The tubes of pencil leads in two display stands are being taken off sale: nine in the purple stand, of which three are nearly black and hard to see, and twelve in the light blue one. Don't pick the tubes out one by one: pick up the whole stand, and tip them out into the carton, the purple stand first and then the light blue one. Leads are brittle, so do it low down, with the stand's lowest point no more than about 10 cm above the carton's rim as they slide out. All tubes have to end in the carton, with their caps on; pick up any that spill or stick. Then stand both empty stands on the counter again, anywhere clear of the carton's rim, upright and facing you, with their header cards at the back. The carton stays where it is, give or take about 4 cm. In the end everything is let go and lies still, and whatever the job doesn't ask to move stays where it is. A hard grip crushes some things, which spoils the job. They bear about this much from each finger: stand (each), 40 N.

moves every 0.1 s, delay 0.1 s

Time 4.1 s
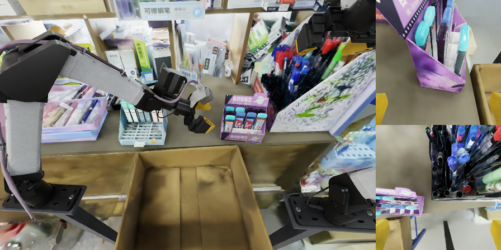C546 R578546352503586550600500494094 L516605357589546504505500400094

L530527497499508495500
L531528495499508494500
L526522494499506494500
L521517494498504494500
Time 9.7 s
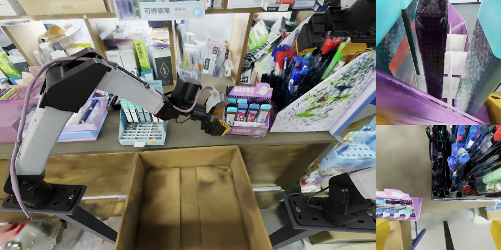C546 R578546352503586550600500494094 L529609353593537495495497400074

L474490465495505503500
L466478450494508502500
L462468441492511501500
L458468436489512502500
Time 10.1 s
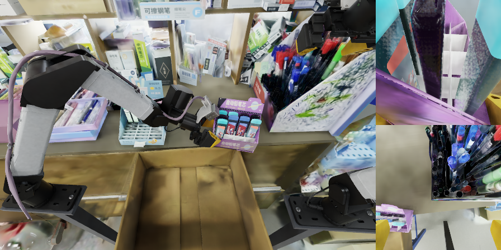C546 R578546352503586550600500494094 L517610339589543486490488401074

L455474435486512504500
L453480434481512506500
L452483434477513508500
L454485437472512510500
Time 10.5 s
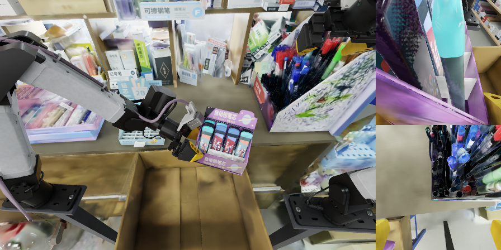C546 R578546352503586550600500494094 L501604318583545468481469407074

L456486439468511511500
L461489446464508514500
L464493451460507518500
L471496459459504522500
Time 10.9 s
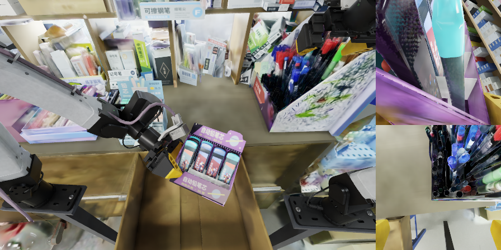C546 R578546352503586550600500494094 L489602301574541448481438424074

L475498465459503524500
L482496472459502527500
L486495476460502528500
L492491481460501530500
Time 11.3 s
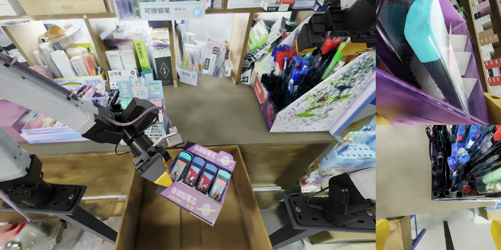C546 R578546352503586550600500494094 L483601291565534432504409458074

L496487484461501532500
L501476488462501534500
L506464491464501532500
L509455493466501530500
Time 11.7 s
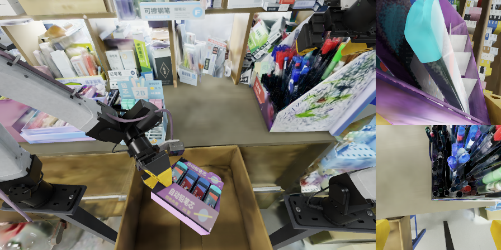C546 R578546352503586550600500494094 L481596288556529422540408495074

L508451493467501531500
L508453494468501532500
L509454496469500532500
L511460498470500532500
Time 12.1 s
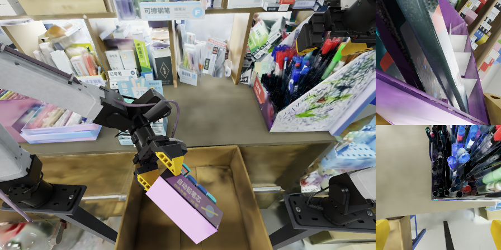C546 R578546352503586550600500494094 L483585286550523416569431522074

L512468500470500534500
L514480503470500536500
L516491505471499539500
L518502508472498541500
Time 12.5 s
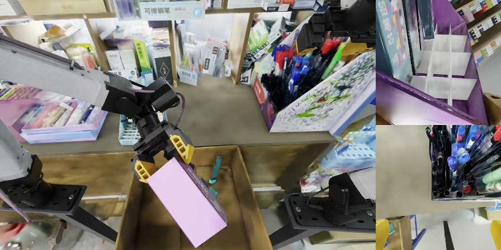C546 R578546352503586550600500494094 L486578287545517412585463537074

L520508511473498541500
L521515515474497541500
L523521518475496540500
L522522518478496536500
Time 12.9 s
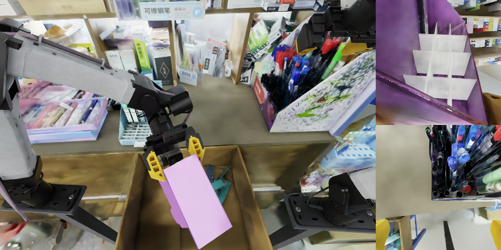C546 R578546352503586550600500494094 L492582289541513410590511542074

L520521519480496533500
L516516517484496524500
L513513515488496516500
L507507512491497511500
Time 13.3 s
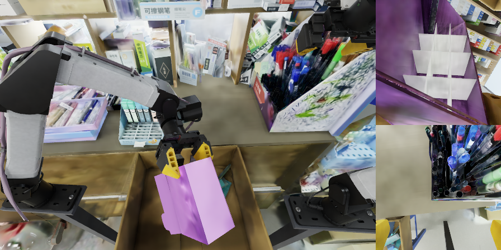C546 R578546352503586550600500494094 L497587292540512409582540541074

L505505510493497508500
L504505509495498505500
L503506509495498505500
L503506509495498505500
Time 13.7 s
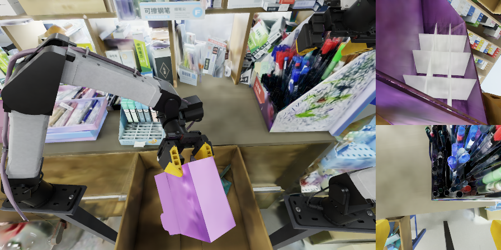C546 R578546352503586550600500494094 L497587292540511409580544541074

L503507509496498503500
L502506507497498502500
L501502504
hold
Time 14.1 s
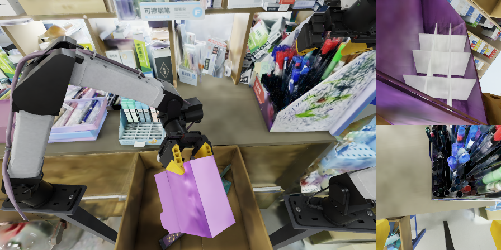C546 R578546352503586550600500494094 L498588294541510409578547541074

hold
hold
hold
hold
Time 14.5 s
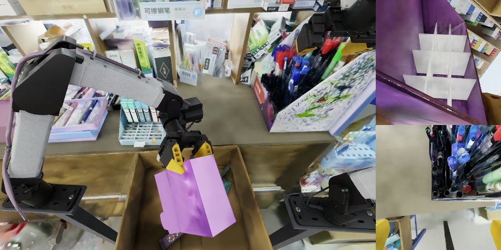C546 R578546352503586550600500494094 L498588294541509409578548540074

hold
hold
hold
L497497497503501496500
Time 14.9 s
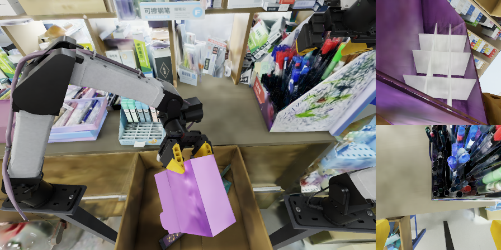C546 R578546352503586550600500494094 L498588294542509409578548540074

L494493495505501491500
L486483489512502478500
L477473482518503467500
L470463477525504456500
L468462476529505449500
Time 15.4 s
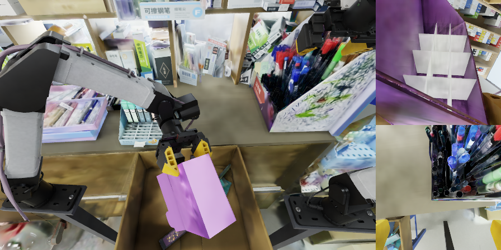C546 R578546352503586550600500494094 L494583292544509411588516545074

L470479477532505447500
L473496478535505445500
L478517483538504446500
L481529488540503447500
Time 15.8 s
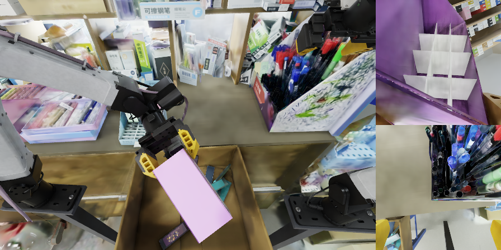C546 R578546352503586550600500494094 L486579288547512413580452536074

L486541493543502447500
L488549496546502447500
L491547500549502448500
L494542503551502449500
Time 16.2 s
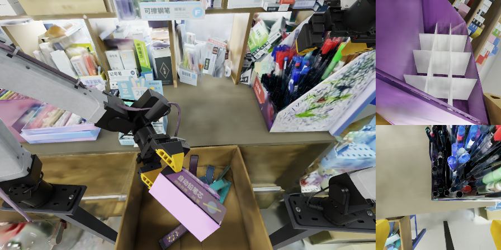C546 R578546352503586550600500494094 L483594288556522420536407500074

L500528510555502451500
L505518516557502453500
L517507528561501455500
L527499539564500456500
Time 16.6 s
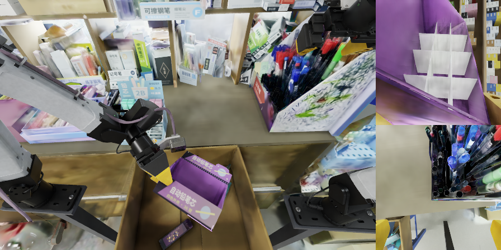C546 R578546352503586550600500494094 L484600291564532430500409459074

L540499553563496462500
L552496568562492465500
L560500577554488473500
L559510580546484482500
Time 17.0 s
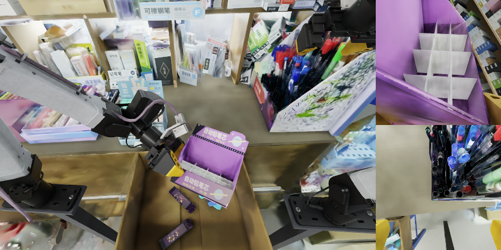C546 R578546352503586550600500494094 L497600308579538453476448418074

L557514580537480488500
L556511580533478490500
L555508579529477492500
L554507579526476493500
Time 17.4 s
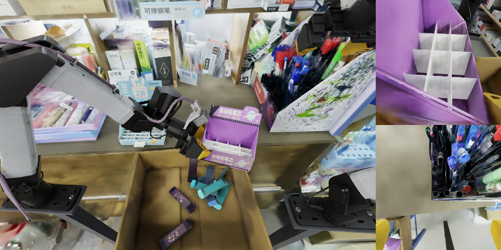C546 R578546352503586550600500494094 L515606330589539479487477404074

L548509573523478494500
L542512567520481495500
L530514552515485496500
L521513540512489497500
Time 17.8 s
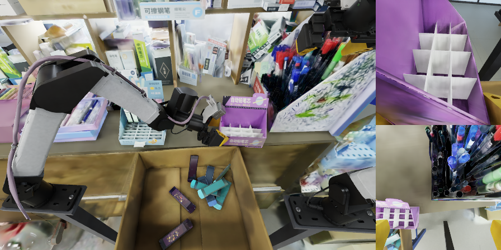C546 R578546352503586550600500494094 L529614349593537499502492400074

L512509526509492498500
L509504518509494498500
L505501514508495499500
L503503513507495500500
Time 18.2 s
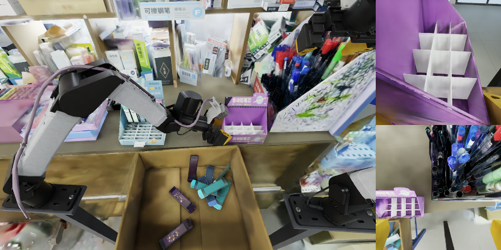C546 R578546352503586550600500494094 L531617352594535502504495400074

L503502512506495500500
L502502512506495500500
L502502511505495501500
L501502511505495501500
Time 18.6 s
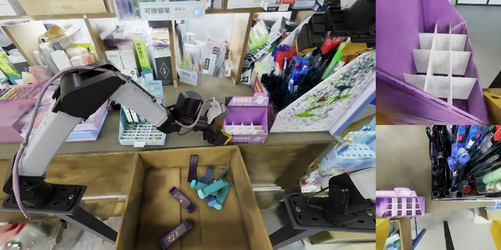C546 R578546352503586550600500494094 L532617353594534502504496400074

L501502511505495501500
L501502511505495501500
L501502510505495501500
L501501508503496501500
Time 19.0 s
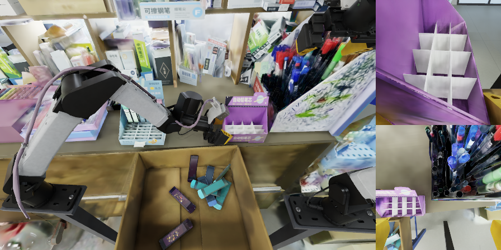C546 R578546352503586550600500494094 L532617354594534505506498400074

L500501505502497501500
L500501503
hold
hold
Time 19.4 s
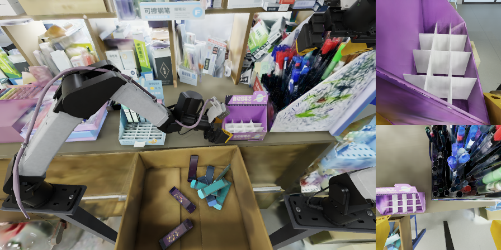C546 R578546352503586550600500494094 L532617355593535508508500400074

hold
hold
hold
L500501499500500500521
L500501499500500500521
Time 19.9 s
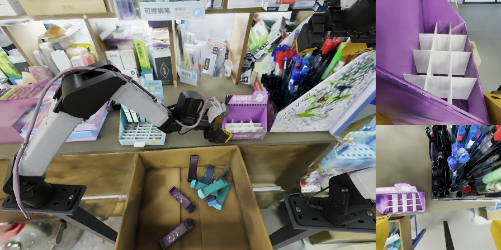C546 R578546352503586550600500494094 L532617356593535509509501400081

L500500498499501500512
L500499497
L500499497
L500498497
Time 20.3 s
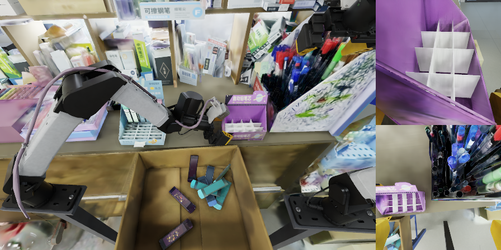C546 R578546352503586550600500494094 L532618356593536509509501400093

L497495497499501500500
L494492497499500501500
L484483496499497505500
L475472495499494507500
L463455492501485504500
L458442491503477500500
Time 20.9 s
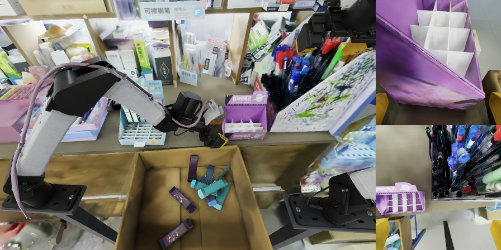C546 R578546352503586550600500494094 L524617354588545512514499401093

L449447485502466498500
L446456476501459496500
L441467475500453495500
L435472482500448495500
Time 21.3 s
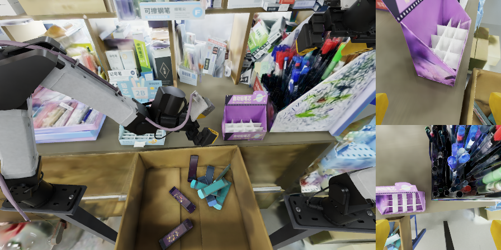C546 R578546352503586550600500494094 L509603345580545540544502410093

L431477493501444495500
L428480500501442495500
L427484504502442494500
L427485506503442493500
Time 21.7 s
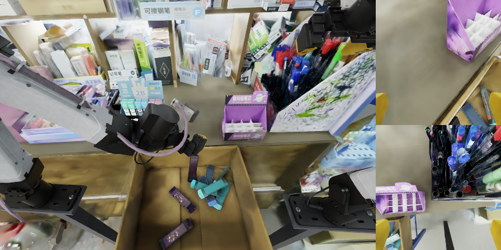C546 R578546352503586550600500494094 L490602339548550572580508441093

L438479506506446489500
L454469505509450482500
L474470504510462477500
L486480502510472477500
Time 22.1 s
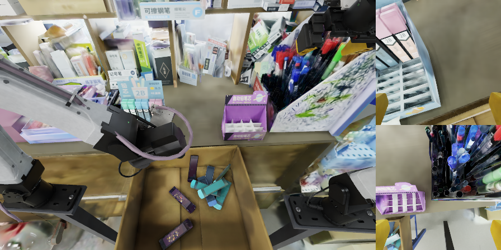C546 R578546352503586550600500494094 L470601339503550587597519486093

L495485501508484481500
L502487500507491485500
L503488499506496490500
L503490498506498494500
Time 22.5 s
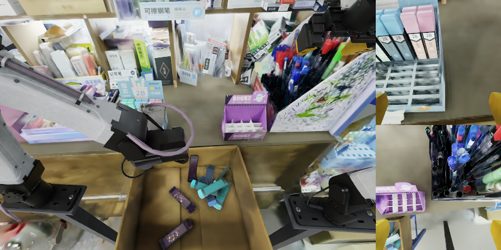C546 R578546352503586550600500494094 L468599339498547588600506499093

L502491498505499496500
L502492498505500497500
L501493499504500498500
L500495500
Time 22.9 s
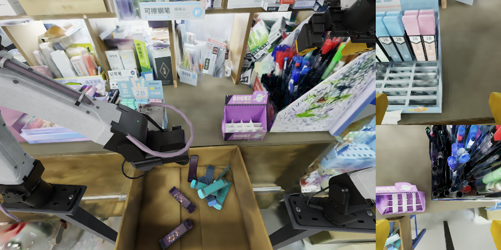C546 R578546352503586550600500494094 L468598339498544590600503500093

L500496500
L500498500
hold
hold
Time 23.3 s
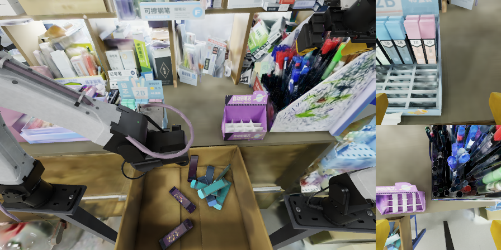C546 R578546352503586550600500494094 L468597339498542591600503500093

hold
L500502503500500500460
L500505506500500500460
L499513516501499501468
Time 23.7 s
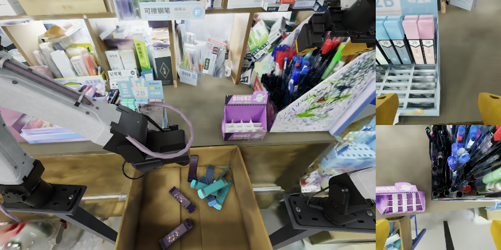C546 R578546352503586550600500494094 L470597339500542591600499500054

L495523526502499504486
L488533535502499509493
L483541539502499514500
L482539536501500516500
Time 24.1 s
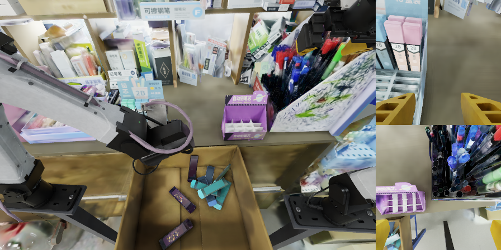C546 R578546352503586550600500494094 L474601348503538592599488502041

L483536532499501517500
L484531527498501516500
L486528524497502514500
L487526517496502512500
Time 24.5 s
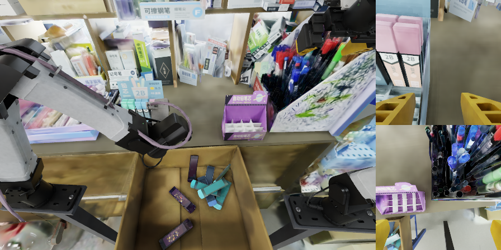C546 R578546352503586550600500494094 L472606358500535594600492503041

L487524512495502512500
L489522506495502510500
L490520503496502508500
L490519502496501507500
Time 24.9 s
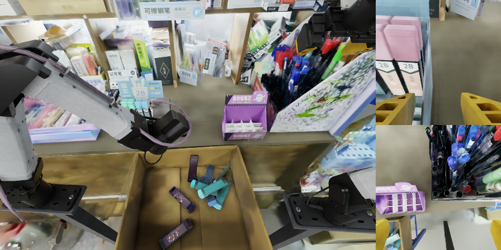C546 R578546352503586550600500494094 L472607360500535594600496502041

L489519502496501507500
L489519502496501507500
L489519502496501507500
L491516502496501505500
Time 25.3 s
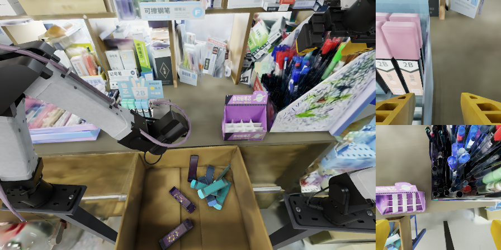C546 R578546352503586550600500494094 L470610360499537593600500502041

L495509501498500503500
L498503500
hold
hold
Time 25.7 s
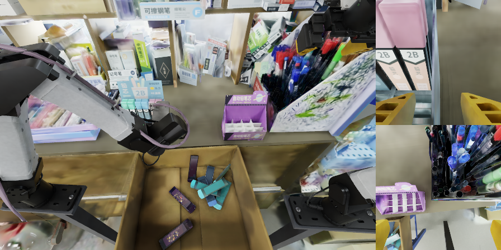C546 R578546352503586550600500494094 L469612361498539592600502501041

hold
L500500500500500500465
L500500500500500500465
L500500500500500500486
hold
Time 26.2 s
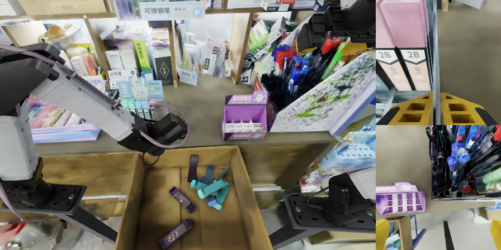C546 R578546352503586550600500494094 L469612361498539592600502501003

hold
hold
L500495499
L501491498
L502479495
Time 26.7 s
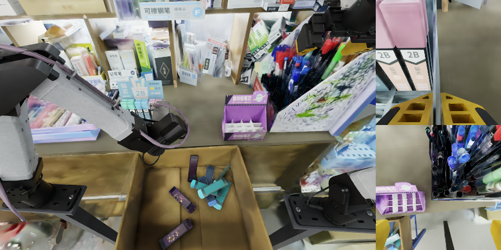C546 R578546352503586550600500494094 L469612361498539592600502502003

L504467493
L508463494501500496500
L514459496503500492500
L518460498505500489500
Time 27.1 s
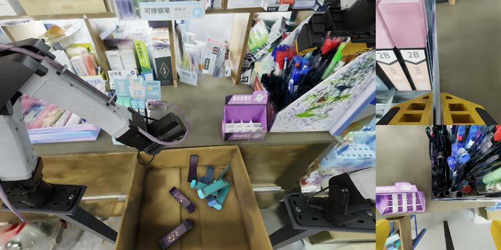C546 R578546352503586550600500494094 L465611359493544590599512502003

L518462500506500489500
L515466501506500490500
L514468500506500491500
L514468500506500491500
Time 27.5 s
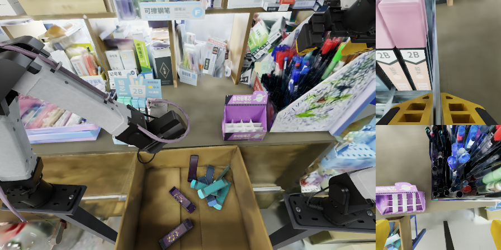C546 R578546352503586550600500494094 L466610358495544590600510501003

L513467501506500492500
L512471501506499493500
L506480502505499495500
L500492501503499499500
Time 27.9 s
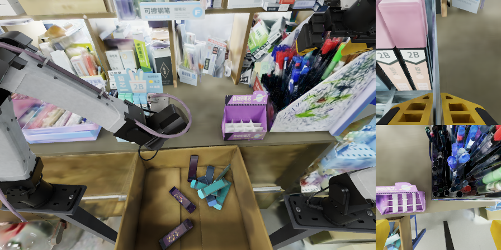C546 R578546352503586550600500494094 L470602358498540592600502501003

L498499501
L498501500
L499501500
L499502500
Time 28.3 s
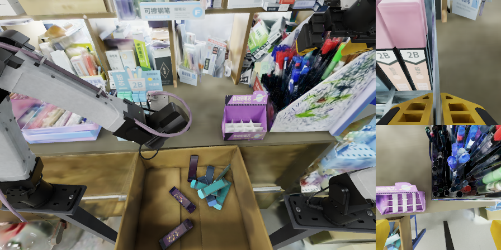C546 R578546352503586550600500494094 L470601359498539592600501502003

L499502499
L499502499
L499502500
L499502500
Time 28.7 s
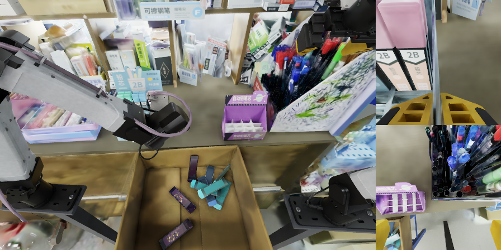C546 R578546352503586550600500494094 L470601359498539592600502502003

L499502499
L499502500
L499502500
L500501496500503503500
L500501492501505504500
L501501482502512509500
L500502473504518515500
L500502464506524523500
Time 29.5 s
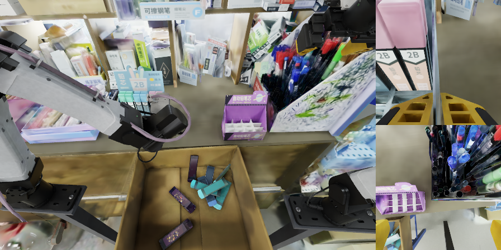C546 R578546352503586550600500494094 L472601354506536593600504492003

L500503459508528530500
L500505459510529536500
L500506461512528539500
L500506465513526541500
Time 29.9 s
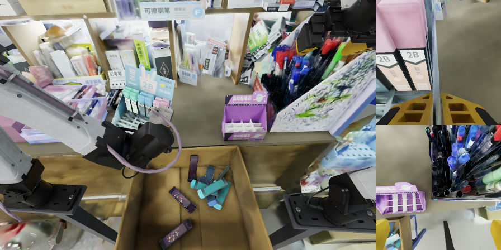C546 R578546352503586550600500494094 L473600341524531592588532466003

L499505467514524542500
L500504470516521541500
L500503472518519540500
L498503475519516541500
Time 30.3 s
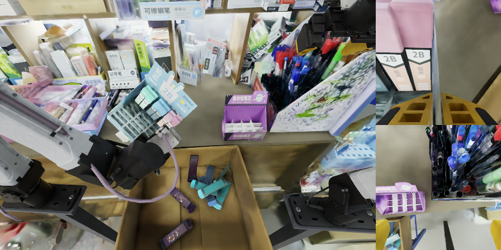C546 R578546352503586550600500494094 L475600330535530589557568455003

L497503478521513542500
L497502482521511541500
L500500484521510539500
L503499487521509539500
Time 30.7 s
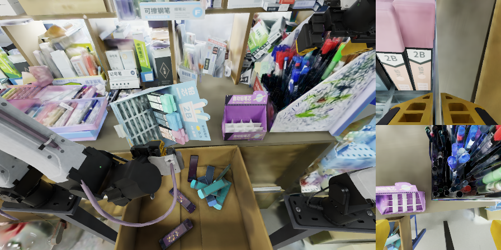C546 R578546352503586550600500494094 L473600323535527590515593466003

L506497488521509539500
L507497491521509539500
L506497492520508539500
L506495494520507540500
